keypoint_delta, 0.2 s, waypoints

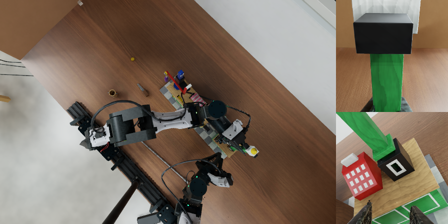R 197 811 -95, 67 34 66, 42 55 -72, 29. L 257 705 -54, 66 0 -75, -75 0 -66, 15. Camera 911, -1 99 11, 100 1 0

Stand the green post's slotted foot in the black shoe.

R500500500498498503502503497 L500506500504500503497500497
